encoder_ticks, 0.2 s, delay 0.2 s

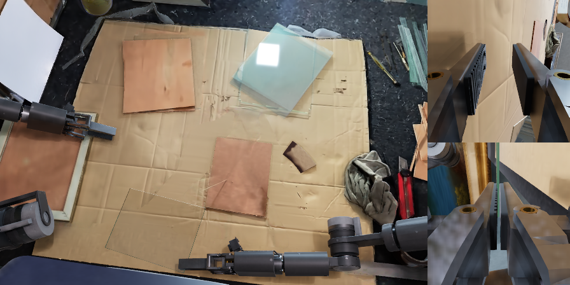R joints -31 71 -35 -93 52 -26 89, 185 31 69, -11 97 -20, 1 -20 -98, 2. L joints -111 -90 66 -84 -58 112 -4, 485 292 45, 10 -89 -45, 5 -44 89, 23. Camera 49 -49 975, 43 6 -90, 14 -99 0
1697,2852,1645,992,2642,1749,3055,2,782,1024,2801,1096,1391,3319,2005,23

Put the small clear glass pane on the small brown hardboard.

1748,2854,1603,1007,2620,1706,3113,0,782,1024,2801,1096,1391,3319,2005,24
